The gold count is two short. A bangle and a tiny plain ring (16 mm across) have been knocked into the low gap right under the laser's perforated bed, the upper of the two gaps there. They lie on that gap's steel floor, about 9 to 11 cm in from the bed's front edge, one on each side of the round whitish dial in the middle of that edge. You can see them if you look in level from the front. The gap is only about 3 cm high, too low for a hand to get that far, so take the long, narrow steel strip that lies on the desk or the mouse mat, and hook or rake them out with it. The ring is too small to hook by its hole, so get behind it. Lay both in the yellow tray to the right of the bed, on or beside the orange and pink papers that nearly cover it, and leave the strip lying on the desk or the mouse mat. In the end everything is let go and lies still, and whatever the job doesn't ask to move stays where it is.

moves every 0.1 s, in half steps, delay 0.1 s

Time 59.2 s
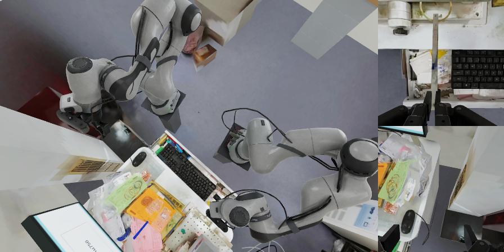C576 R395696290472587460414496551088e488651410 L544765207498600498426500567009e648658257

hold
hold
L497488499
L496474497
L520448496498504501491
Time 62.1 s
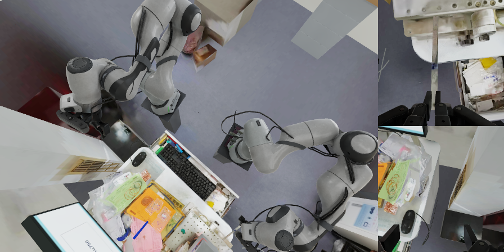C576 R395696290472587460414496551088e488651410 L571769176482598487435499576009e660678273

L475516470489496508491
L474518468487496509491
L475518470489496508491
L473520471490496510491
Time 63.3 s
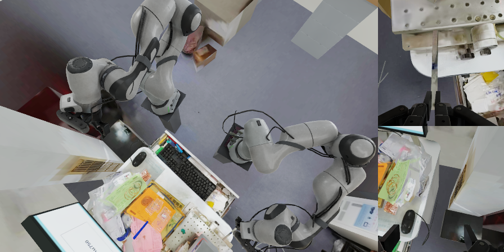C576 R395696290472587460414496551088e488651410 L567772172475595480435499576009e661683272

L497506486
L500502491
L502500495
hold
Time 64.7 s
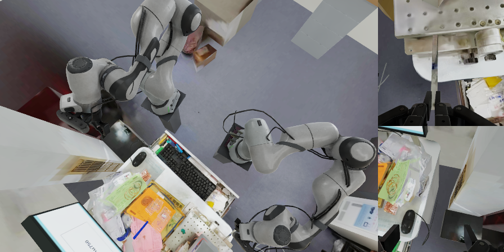C576 R395696290472587460414496551088e488651410 L566773170475594479434500575009e661683269

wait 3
L487500493
L475500484
L465502473
L458502463
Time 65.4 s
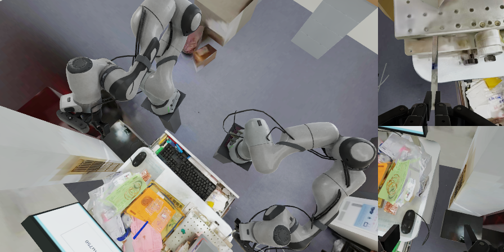C576 R395696290472587460414496551088e488651410 L564772170475594479434499575009e661683267

L453504455
L453506450
L454508452500500500491
L457510453
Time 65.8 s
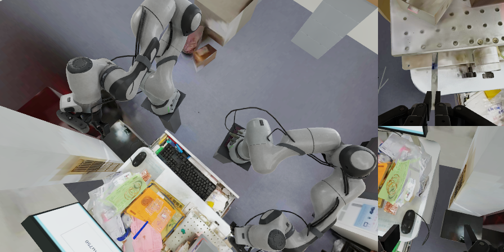C576 R395696290472587460414496551088e488651410 L559772165474594478434500575009e660683260

L466510461503498496491
L473508467505498493491
L481506474511500487491
L490506481516500483491
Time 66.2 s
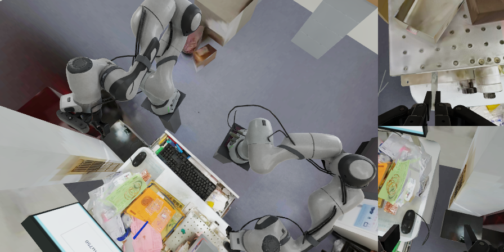C576 R395696290472587460414496551088e488651410 L553772161475594478434500575009e657683252

L501502493517500482491
L507494501516500483491
L520490512514498484491
L528488519512498484491
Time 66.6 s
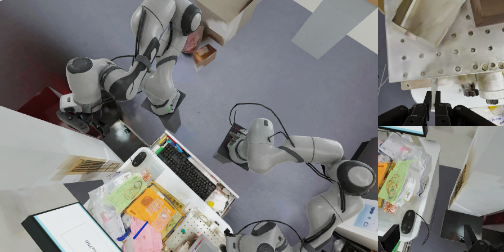C576 R395696290472587460414496551088e488651410 L553772160481597484434500576009e654680246

L534488525513498486491
L537488530513500486491
L539488536514500488491
L538488541514502488491
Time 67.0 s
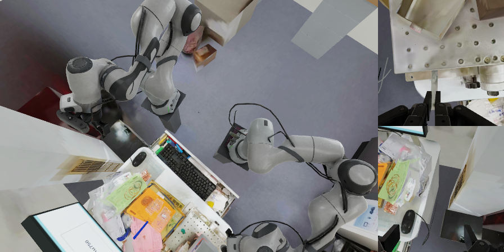C576 R395696290472587460414496551088e488651410 L557771161486598486433501574009e654677247

L537488544514504488491
L537488544514504488491
L537488544514504488491
L535488545514504488491
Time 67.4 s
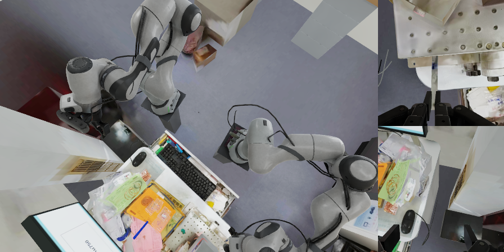C576 R395696290472587460414496551088e488651410 L561769165490599490432501574009e654675250

L535488545514506488491
L535486545514506488491
L535486545514506488491
L535486545514506488491
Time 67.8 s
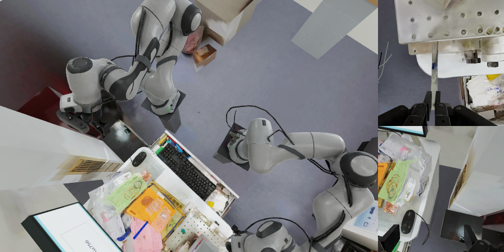C576 R395696290472587460414496551088e488651410 L565768168494600493432501574009e654673253

L527488538511504492491
L525490534513504491492
L522490533513506491492
L518492529513506491492
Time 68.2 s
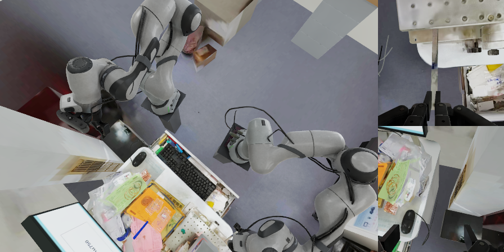C576 R395696290472587460414496551088e488651410 L568767171497600495432501573009e654671255

L518492529513506491492
L519492531515506490492
L518492529513506491492
L519490528515506490492
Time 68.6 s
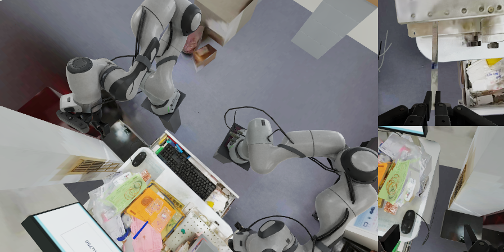C576 R395696290472587460414496551088e488651410 L570766173500600498432501574009e654670255

L521490527514504488492
L520490525513504491492
L515492519511504492492
L511492517511504494492
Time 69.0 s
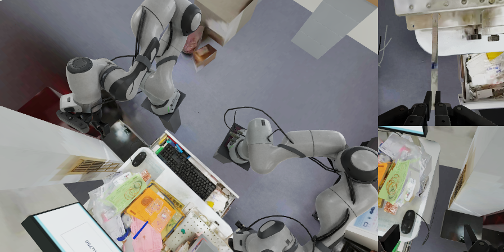C576 R395696290472587460414496551088e488651410 L571766174503600500432502574009e653668255

L510492515511504494492
L508494516509504495492
L508494514510504497492
L506494511508504498492
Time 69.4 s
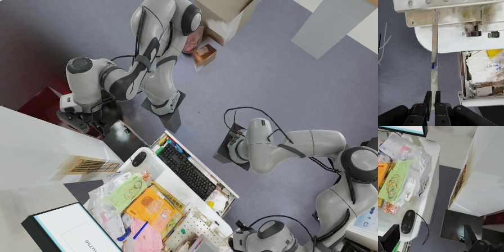C576 R395696290472587460414496551088e488651410 L572765175504600502433501574009e652667255

L505496504506504499492
hold
hold
L496500497
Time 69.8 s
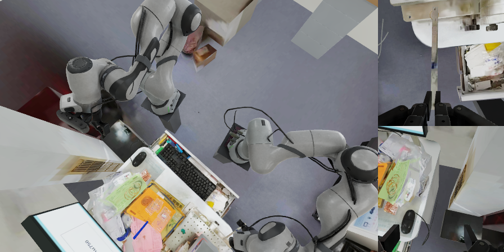C576 R395696290472587460414496551088e488651410 L573765177506600505434500575009e652667255

L495500498
L495500498
hold
hold
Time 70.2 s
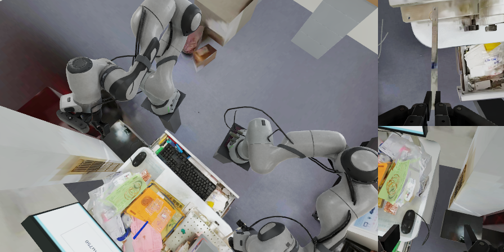C576 R395696290472587460414496551088e488651410 L573765176506600505434500575009e652667254

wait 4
L497488499
L496476497
L493448524500492496492
L491426550499488489492
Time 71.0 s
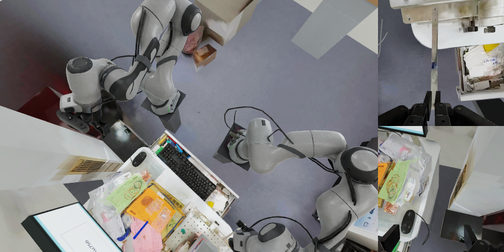C576 R395696290472587460414496551088e488651410 L572762177505600506434499575009e652666255

L475414581497476481492
L464416607496470475492
L459436610492468472492
L460456600490470473492
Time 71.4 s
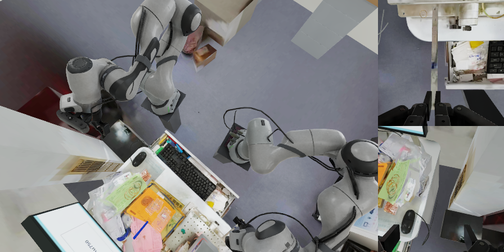C576 R395696290472587460414496551088e488651410 L566750187510599508426502568009e650663257

L464470589489472474492
L481486562491478480492e461440521
L474492557491478482492e458442515
L466494559488476482492
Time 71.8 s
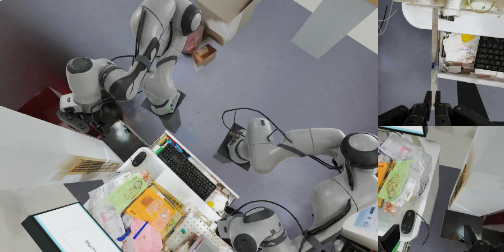C576 R395696290472587460414496551088e488651410 L559743199518598506419512558009e646655259

L457494564484474483492
L444498566482472483492
L435504566480472484492
L436508559479474486492
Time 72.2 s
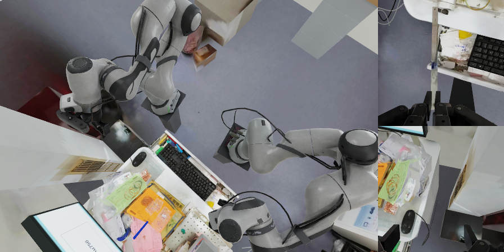C576 R395696290472587460414496551088e488651410 L552740209524597503414520546009e640649258

L429516554478474489492
L425524551476472493492
L426528548477472494492
L424536545477472494492e396428505
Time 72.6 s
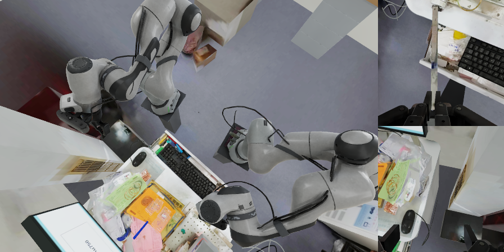C576 R395696290472587460414496551088e488651410 L541740218529596498410528533009e631642255

L422540541476472497492e386428511
L421544540476472497492
L443538526480478497492
L443542521480478497492
